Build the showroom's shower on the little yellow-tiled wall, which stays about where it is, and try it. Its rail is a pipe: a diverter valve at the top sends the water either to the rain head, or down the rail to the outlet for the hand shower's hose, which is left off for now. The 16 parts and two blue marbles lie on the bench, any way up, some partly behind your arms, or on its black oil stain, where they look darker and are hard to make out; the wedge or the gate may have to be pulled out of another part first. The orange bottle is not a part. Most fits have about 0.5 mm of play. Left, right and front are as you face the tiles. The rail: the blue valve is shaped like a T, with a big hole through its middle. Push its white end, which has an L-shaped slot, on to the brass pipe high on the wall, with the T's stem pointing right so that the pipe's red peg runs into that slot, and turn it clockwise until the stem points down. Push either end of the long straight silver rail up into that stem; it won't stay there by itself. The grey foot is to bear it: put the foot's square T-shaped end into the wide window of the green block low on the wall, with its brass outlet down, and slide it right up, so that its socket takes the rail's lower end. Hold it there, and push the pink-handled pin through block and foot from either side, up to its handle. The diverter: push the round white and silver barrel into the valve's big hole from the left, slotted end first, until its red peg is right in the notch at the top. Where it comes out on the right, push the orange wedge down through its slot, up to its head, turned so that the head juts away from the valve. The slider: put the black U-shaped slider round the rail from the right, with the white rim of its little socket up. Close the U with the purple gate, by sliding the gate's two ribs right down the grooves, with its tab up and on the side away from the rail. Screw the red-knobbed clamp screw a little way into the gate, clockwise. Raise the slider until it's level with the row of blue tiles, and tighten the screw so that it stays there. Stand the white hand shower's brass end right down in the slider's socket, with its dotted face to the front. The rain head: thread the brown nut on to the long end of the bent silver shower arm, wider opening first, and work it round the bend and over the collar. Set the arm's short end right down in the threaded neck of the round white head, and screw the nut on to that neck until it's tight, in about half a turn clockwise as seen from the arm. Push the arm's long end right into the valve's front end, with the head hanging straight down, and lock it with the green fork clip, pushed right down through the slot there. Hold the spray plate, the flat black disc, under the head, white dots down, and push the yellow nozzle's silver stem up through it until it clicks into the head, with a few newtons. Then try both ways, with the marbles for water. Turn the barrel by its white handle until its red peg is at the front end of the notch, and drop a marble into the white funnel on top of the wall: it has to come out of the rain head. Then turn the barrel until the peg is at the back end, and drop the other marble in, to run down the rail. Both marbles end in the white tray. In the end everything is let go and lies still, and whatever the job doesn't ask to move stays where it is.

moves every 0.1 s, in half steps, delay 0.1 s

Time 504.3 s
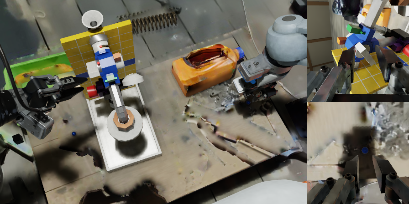C568 R570737350500600500462500593021e632612306 L464668330573547550463588472028e390580222

L489502506483478472500
L493506506483480472500
L494508509485480473500
L498508510485480473500
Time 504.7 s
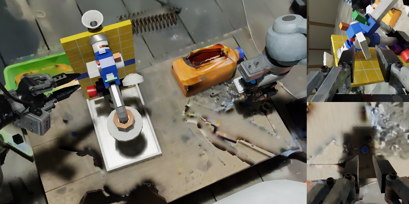C568 R570736350500600500462500592021e632612306 L461668332573539557486589457028e389583222

L501506509486482475500
L504506506490486481500e488526493
L507506505491488484500e486528492
L509504506490488481500
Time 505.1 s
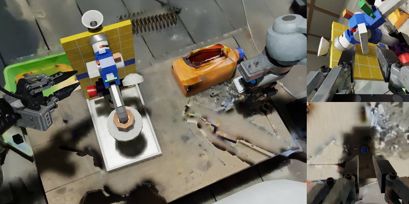C568 R570736350500600500462500592021e632612306 L459670335571533563505586449028e387586223

L509502504493490484500
L508502501494494489500
L507500503496494490500
L508498501499498493500e492516493
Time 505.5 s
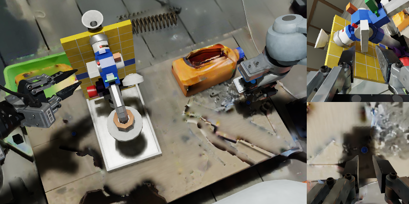C568 R570736350500600500462500592021e632612306 L460672336569530566516582445028e386589223

L507498499e493514491
L504494500
L504496500
L503496499
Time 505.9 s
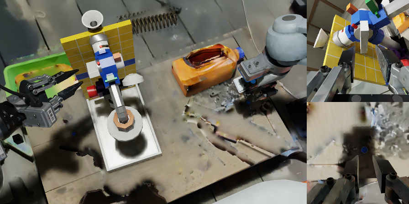C568 R570736350500600500462500592021e631612306 L460672336569530566518581445028e386591223

L503496499
L503494499
L503494499
L503496499
L504494500
L504494500
L503494499
L503494499
R500518500 L515498510
R499534502 L529502520500498494500
R503538497 L534504522500500494500
R506536496 L529506518
R505530498 L523502518e498520516
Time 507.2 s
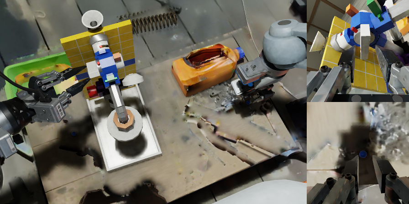C568 R569742351500600500462499592021e629612308 L465673340570528566519581445028e386592228

R503526497 L520502514e494522509
R503518497 L513498510
R503512497 L509498506
R503506499 L507496503
